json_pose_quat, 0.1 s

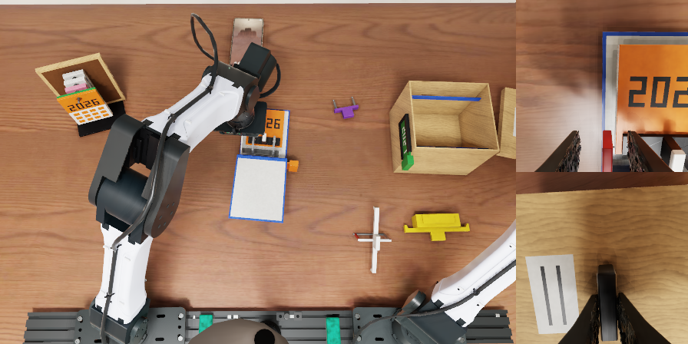R 393 -579 81, 28 -9 -96, -24 -97 2, 12. L 404 54 49, 18 -1 -98, -9 -100 -1, 31. Camera 3 20 883, 34 0 -94, 0 -100 0
{"right": {"position": [0.393, -0.579, 0.081], "rotation": [0.027, 0.982, -0.117, 0.147], "gripper": 0.012}, "left": {"position": [0.404, 0.054, 0.049], "rotation": [0.000, 0.995, -0.044, 0.091], "gripper": 0.031}}

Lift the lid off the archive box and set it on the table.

{"right": {"position": [0.393, -0.580, 0.058], "rotation": [0.014, 0.985, -0.118, 0.129], "gripper": 0.000}, "left": {"gripper": 0.030}}
